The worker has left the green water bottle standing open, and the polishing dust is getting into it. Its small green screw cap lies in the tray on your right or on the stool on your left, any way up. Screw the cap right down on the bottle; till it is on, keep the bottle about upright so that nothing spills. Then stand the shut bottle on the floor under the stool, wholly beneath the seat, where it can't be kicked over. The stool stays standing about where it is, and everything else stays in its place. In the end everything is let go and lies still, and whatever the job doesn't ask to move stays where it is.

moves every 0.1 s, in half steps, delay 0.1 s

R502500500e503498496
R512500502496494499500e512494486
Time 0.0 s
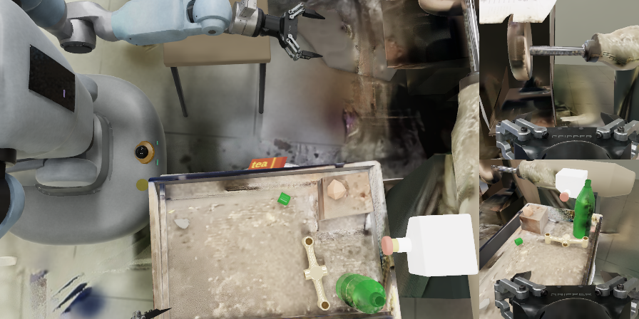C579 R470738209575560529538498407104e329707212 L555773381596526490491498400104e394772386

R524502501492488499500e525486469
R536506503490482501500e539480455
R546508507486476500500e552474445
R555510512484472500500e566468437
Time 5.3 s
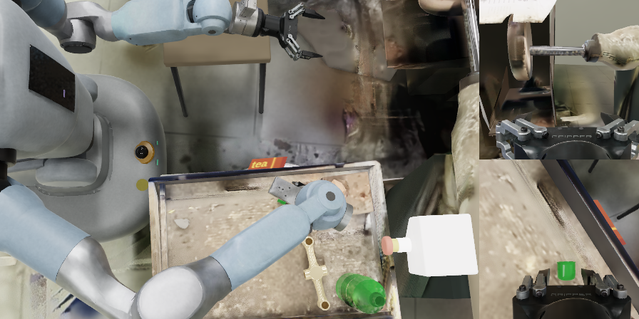C579 R525795279487598512546495589049e466683226 L555773381596526490491498400104e394772386

R500508502
hold
Re498510498
Re499510496
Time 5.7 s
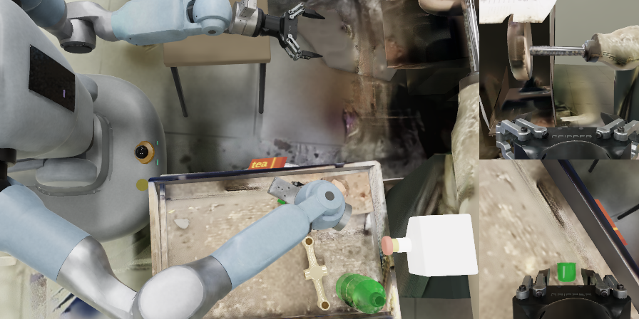C579 R525796279487598512546495589049e466684226 L555773381596526490491498400104e394772386

hold
hold
hold
hold
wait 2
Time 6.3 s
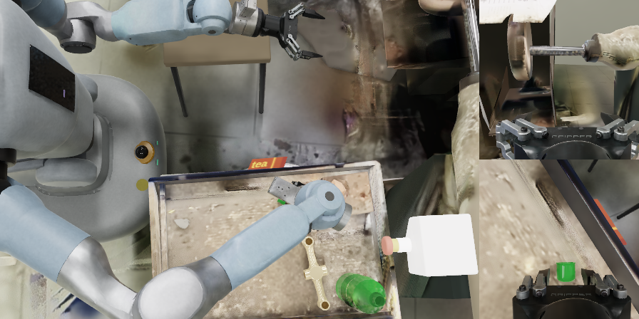C579 R525796280488598513546495588049e466685225 L555773381596526490491498400104e394772386

hold
hold
R500500500500500500460
R500500500500500500460
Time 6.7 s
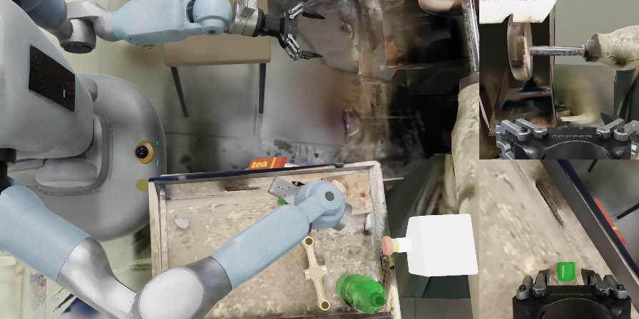C579 R525796280487598513546495588038e466685225 L555773381596526490491498400104e394772386

R500500500500500500462
R500500500500500500474
R500500500500500500474
R500500500500500500473
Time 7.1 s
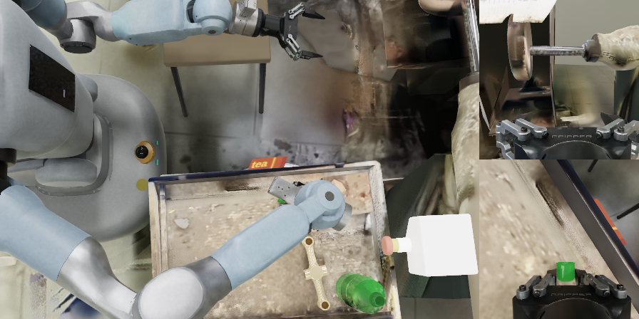C579 R525796280487598512546495588027e466685225 L555773381596526490491498400104e394772386

R500494498
R500488498
R500480500
R500474502500500498490
R502472498494498485490
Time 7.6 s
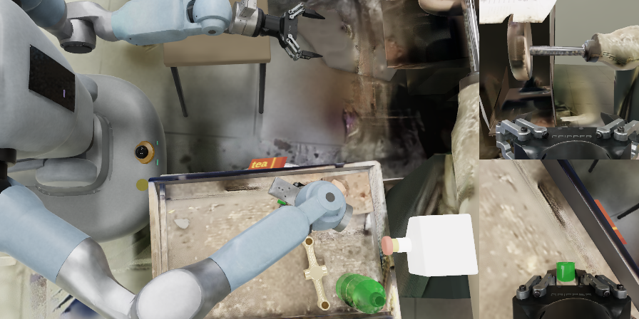C579 R525794279488599512547495588027e465683223 L555773381596526490491498400104e394772386

R503472496490496474490
R494474501490494470490
R490478503490494470490
R490476501488494470490
